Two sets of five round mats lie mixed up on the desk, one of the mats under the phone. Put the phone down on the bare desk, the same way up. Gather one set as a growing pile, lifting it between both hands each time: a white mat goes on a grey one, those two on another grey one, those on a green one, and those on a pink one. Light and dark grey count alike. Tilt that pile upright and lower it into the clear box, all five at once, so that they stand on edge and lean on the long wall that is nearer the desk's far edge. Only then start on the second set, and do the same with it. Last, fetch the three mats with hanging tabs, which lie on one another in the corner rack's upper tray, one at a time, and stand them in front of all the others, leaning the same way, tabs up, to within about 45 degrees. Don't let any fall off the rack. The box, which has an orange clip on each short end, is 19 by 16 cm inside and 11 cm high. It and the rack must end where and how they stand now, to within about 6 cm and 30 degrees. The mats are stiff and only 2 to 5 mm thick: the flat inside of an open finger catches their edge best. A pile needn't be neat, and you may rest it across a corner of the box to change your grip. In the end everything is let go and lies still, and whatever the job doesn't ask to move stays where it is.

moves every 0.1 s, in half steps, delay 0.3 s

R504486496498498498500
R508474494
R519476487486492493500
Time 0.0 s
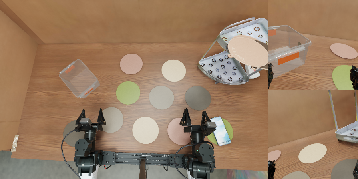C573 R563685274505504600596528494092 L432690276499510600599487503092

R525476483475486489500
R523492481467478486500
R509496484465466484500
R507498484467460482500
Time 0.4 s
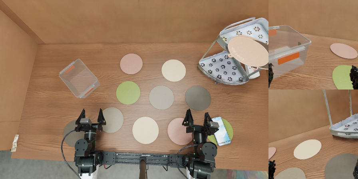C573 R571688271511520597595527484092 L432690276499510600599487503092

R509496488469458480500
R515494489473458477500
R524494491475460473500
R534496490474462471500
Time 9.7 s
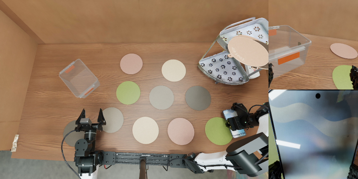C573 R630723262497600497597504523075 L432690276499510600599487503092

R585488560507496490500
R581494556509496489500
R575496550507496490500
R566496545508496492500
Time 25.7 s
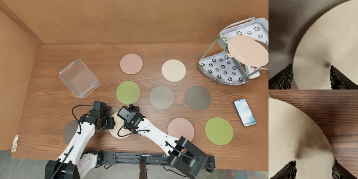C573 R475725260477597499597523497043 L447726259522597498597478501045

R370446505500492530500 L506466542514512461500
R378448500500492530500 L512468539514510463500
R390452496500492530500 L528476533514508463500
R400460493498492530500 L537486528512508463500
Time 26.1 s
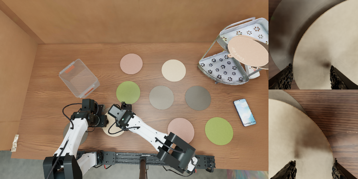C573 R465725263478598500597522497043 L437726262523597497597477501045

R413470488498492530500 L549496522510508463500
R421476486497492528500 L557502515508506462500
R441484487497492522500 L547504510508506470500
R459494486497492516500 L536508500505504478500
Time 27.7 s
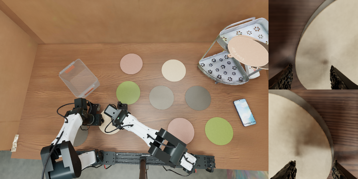C573 R463731264476597499597524497043 L431730264526596496597474500045

R501468510502498508500 L495484526510502497500
R501468510502498506500 L495484526510502497500
R501474510502500506500 L497486522508502498500
R500484506 L499492514
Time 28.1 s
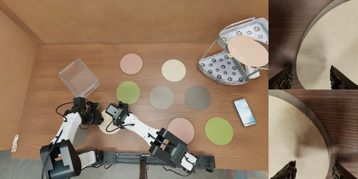C573 R463730264474597499597526498043 L431729265527596498596473499045

R500492502 L500496506
hold
hold
hold
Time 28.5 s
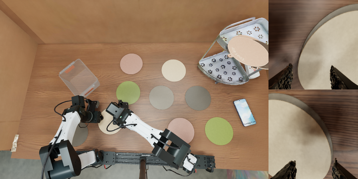C573 R463727265472596500596528498043 L431728268528596500596472498045

R502508500 L498504498
R504512500 L500508494
R506518498 L500512492
R506522498498500498500 L501516488496500500500
R504524498 L501520484
R502522498 L503520482
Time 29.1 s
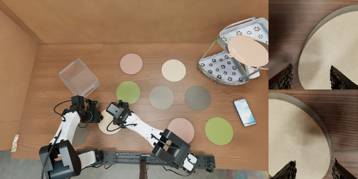C573 R463728265472596500596528498043 L431728268528596501596472498045

R504522498 L503518482
R504522498 L503516480494500500500
R504520498 L505516478494500500500
R502520498 L505516478494500500500
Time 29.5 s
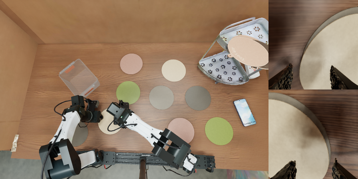C573 R463728265472596500596528498043 L431729268528596501596472497045

R502518498 L505516478494500500500
R504518498 L503512482
R504518496 L499508490
R504518496 L500504496
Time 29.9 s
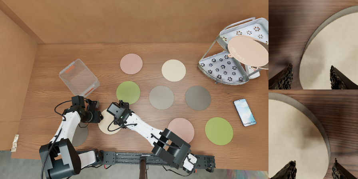C573 R463729265472596500596528498043 L431730267528596500596472498045

R504514498 L498502498
R502510498
R500504500
hold
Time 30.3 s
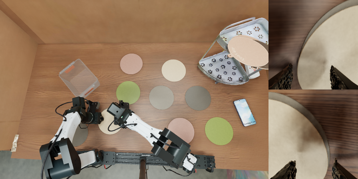C573 R464731265473596499596527498043 L431731266529596499596471498045

hold
hold
R494504500 L506506500
R490510499 L512512499
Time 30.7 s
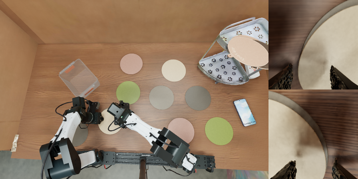C573 R464731265473596499596527498043 L431731266528596499596472498045

R488510499 L512512497
R484506499 L514508497
R482508499 L516508497
R478510499 L520508495
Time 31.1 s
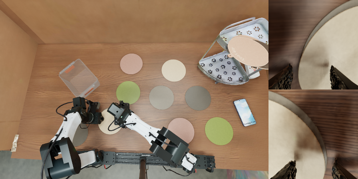C573 R464732265474596499596526498043 L431732266527596499596473498045

R476510499 L526508495498498494500
R474510497500502502500 L532506494497500490500
R472508493500500504500 L538506494497500486500
R468508492498498506500 L544504494499502480500
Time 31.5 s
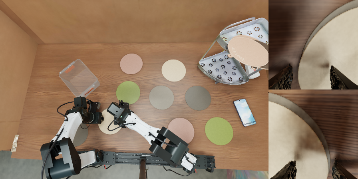C573 R462732266472596499596528497043 L431732266525597499597475499045

R459504490499496510500 L550502493499502476500
R455498488499494514500 L556498491498502470500
R447480487499494518500 L562492495500502466500
R437462487499492522500 L570486498500502462500
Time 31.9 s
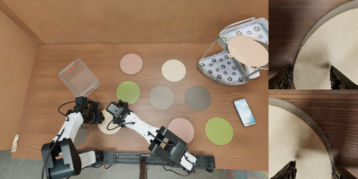C573 R461732266471596500596529497043 L432732266524597500597476498045

R431442486501492526500 L570478502502502462500
R425420486502492530500 L572472506504502460500
R425406486504490530500 L571462510506502462500
R425390488504490530500 L569452512506502462500
R431386492506490532500 L571444518508500464500
R438386495506488534500 L576434530510496465500
R456386502506486536500 L594428539510494463500
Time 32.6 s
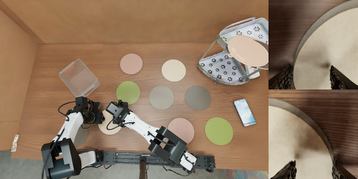C573 R462731266473596498596527496043 L433731265526596497596474499045

R471382512508484538500 L609426546510492463500
R489394519508484538500 L627438552508492462500
R499410514506482536500 L641448549504494460500
R488422505502482536500 L632458541502494460500
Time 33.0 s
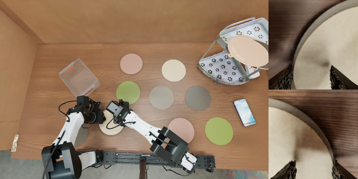C573 R467727268474597499597526497043 L438726268525597498597475499045

R490428507502482536500 L634462543500494460500
R496430508502482536500 L640462545500496460500
R497428510504482536500 L641458549502498460500
R499428512504480538500 L643454551502498460500
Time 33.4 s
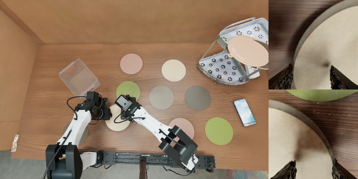C573 R476726273474597499597526498043 L447725271525597498597475500045

R501430512504480538500 L645454549502500462500
R507432516504480538500 L651454550502502462500
R507434518504480536500 L651452548500502464500
R507436516504480536500 L651450546500502464500
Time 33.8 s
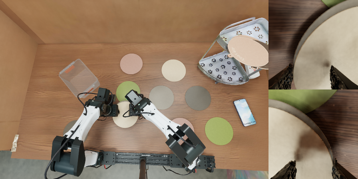C573 R490726279474597499597526499043 L461726278526596498596474500045

R507438516504480536500 L652450542500504464500
R482440503504480536500 L626452532500504466500
R482442507504482536500 L628452531500504466500
R489442513504484536500 L636450533500506468500
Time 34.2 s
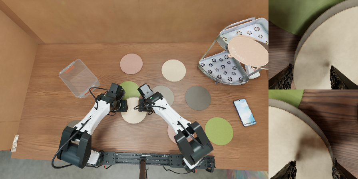C573 R503726285473596499596527499043 L474725284527596498596473500045

R497444518504486536500 L646450535500508468500
R499446522504484536500 L648448532500508468500
R497448526506484536500 L646448529498508470500
R487448527506484534500 L637450525498508470500
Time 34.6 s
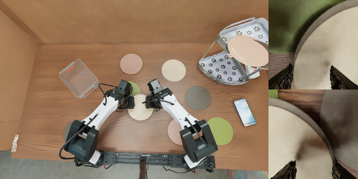C573 R513726289473596499596527499043 L485725288528596498596472499045

R488450535508484534500 L637450525500506470500
R490454541508484534500 L637450523498506470500
R482460537506486534500 L629452517499508472500
R486462537506488534500 L633452515499508472500
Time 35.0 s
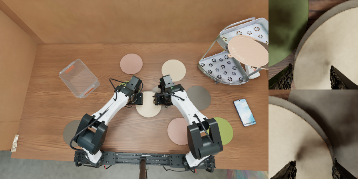C573 R525725293472596499596528499043 L496724294529596498596471498045

R492462538506488534500 L637452515499510472500
R478462531506488534500 L623452510499508472500
R472466532508490532500 L618454506499510472500
R467468530506490532500 L616456504499510474500
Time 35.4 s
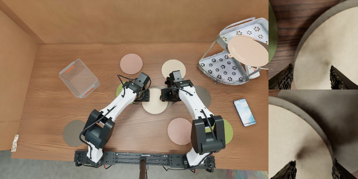C573 R535725298471596499596529498043 L506724298529596498596471498045

R467482526504494532500 L614466506501510472500
R459494518504494532500 L608474500501510472500
R458502506503494524500 L574486498501508478500
R466506504503496518500 L550492503503506484500
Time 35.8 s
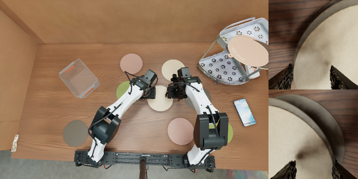C573 R541725302471596499596529498043 L513725301529596498596471497045

R462500496501496518500 L546484500501506484500
R474500493499496510500 L528488501501502490500
R484498497500498506500 L516492501502502496500
R492498498502498502500 L506496504502500498500
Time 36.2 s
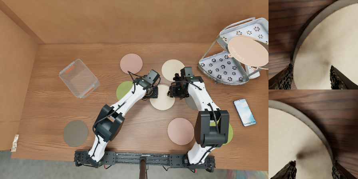C573 R543728303471596501596529498043 L514728302529596498596471497045

R498498498502498500500 L498498506502500500500
R502498500502498498500 L494500506502498502500
R504494498500498498500 L490498503
R508492496 L486496501500498502500
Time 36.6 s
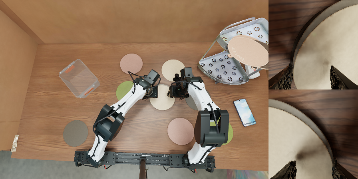C573 R543729303471596501596529498043 L514728302529596499596471497045

R510488493500500496500 L484492499
R514486493500502496500 L482484501500498502500
R518484491 L478480501
R516484493 L484476505
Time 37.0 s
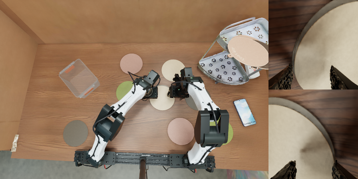C573 R543729303471596500596529499043 L513729301528596497596472498045

R510484495 L488474505
R506482498 L494470506
R504482498 L496470506
R504482498 L496470508506500498500
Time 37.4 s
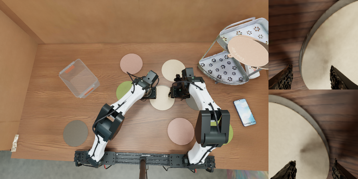C573 R545729302471596499596529497043 L511730301527596496596473499045

R504482498 L496470508506500498500
R504482500 L496472508506500498500
R502484502 L498478506
R502488502 L498490502
R500494500
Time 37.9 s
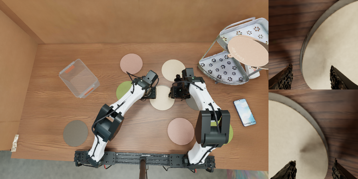C573 R545728301472596499596528497043 L511728301528596498596472499045

hold
hold
hold
hold
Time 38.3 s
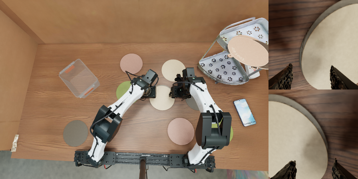C573 R546727302473596501596527498043 L511726302528596499596472498045

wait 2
R500486498 L502484498502500498500
R502470498504500500500 L504464498504500496500
R515468479506500500504 L521456475506500496500
R528474459508500500500 L538456454506500494500
R535486442 L547464438504498494500
R539498436 L556480425
R537502436 L554488423
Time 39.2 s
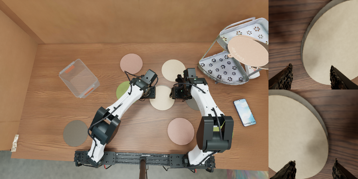C573 R547722297473596502596527498046 L511721299529596500596471497045

R537504434 L550494423500494498500
R526502459 L537494448500492498500
R526504459 L535494448500492496500
R529508450 L539494442500492496500
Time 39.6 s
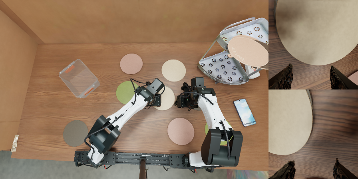C573 R554722284473596501596527496046 L519719286530595500595470495045

R535510434 L546496428498492498500
R526506457502496500500 L541494444498494498500
R524506457 L539496446500492496500
R527510445 L539498442500492496500
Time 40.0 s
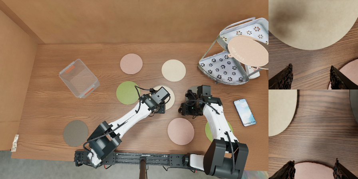C573 R559722273473596502596527496046 L525719274530595499595470495045

R534512428498498500500 L543500432500492496500
R524510453 L537498446500494498500
R522512457 L533506448498492500500
R522514455 L532512452498492500500
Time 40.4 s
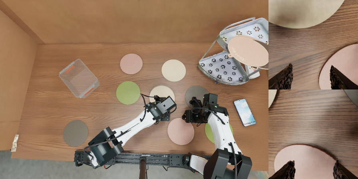C573 R564723264473596502596527496046 L530720266531595499595469495045

R524514453 L531516450498492500500
R520510459 L527520451496494500500
R516510467 L522522461496494502500
R511508479 L515520475498494502500
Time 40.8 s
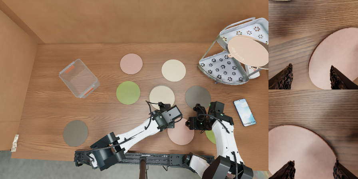C573 R567724256473596502596527495046 L534720258531595499595469496045

R507510486 L513524481498494504500
R505512488 L509530482498494504500
R505514488 L509534482496496504500
R507514490 L507538480496496506500
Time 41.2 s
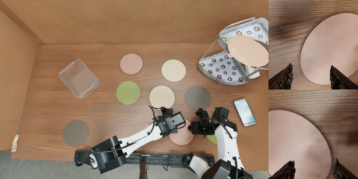C573 R570725252474596502596526497046 L537720253532595499595468497045

R508514492 L507540480496496506500
R508514494 L507544480496496508500
R508514496 L505544480496498508500
R506510498 L505540486496498506500
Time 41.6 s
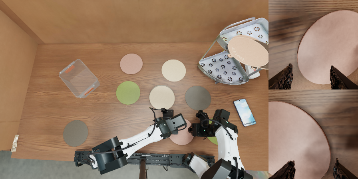C573 R570726250473596501596527497046 L538721252532595499595468498045

R504508500 L503534488496498506500
R502506502 L503532490496496506500
R502506502 L501532490496496506500
R502506502 L501532490496498506500
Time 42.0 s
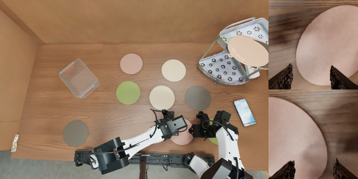C573 R571727249473596501596527498046 L538723251531595499595469498045

R502506502 L501530490496498506500
R500506502 L502524492
R500506500 L504512496
R498506498 L506502500
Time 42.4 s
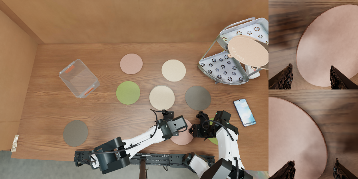C573 R571727249473596502596527498046 L538726250529596498596471499045

L504500502
hold
L504498502
L504496502
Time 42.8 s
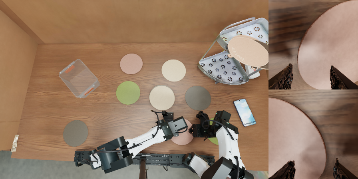C573 R571728249473596501596527498046 L538727249528596497596472500045

L504496502
L504496502
L504496502
L504496502
L504496502
R498504498 L502502500
R498506498 L502508500
R496510496 L498514498
R496510496 L492520496
R496510494496500500500 L488526493498500506500
R496508496 L482528491498500508500
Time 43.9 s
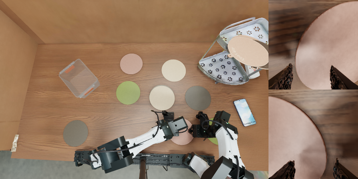C573 R571729249473596501596527498046 L540727250530595498595470499045

R498504498 L482526491498500508500
L482518493
L482516493
L482516493
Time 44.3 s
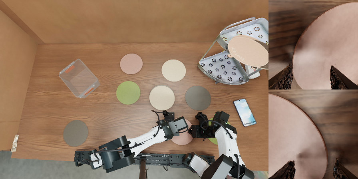C573 R571731248472596500596528498046 L540729250530595499595470499045

L482516493
L482516491
L486512493
L492506494
L496502498
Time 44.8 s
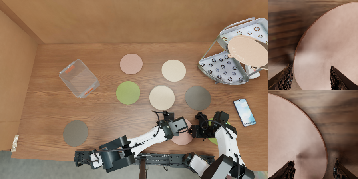C573 R571731248473596500596527497046 L539730249528596498596472499045

hold
hold
hold
hold
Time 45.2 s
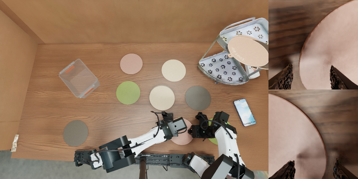C573 R571731248473596500596527497046 L538731249527596498596472499045

R494506502 L504504500
R490512503500502502500 L508510500
R488514501 L510512497
R488512499 L514510497
R486510497 L516510499
R482510497 L520512499
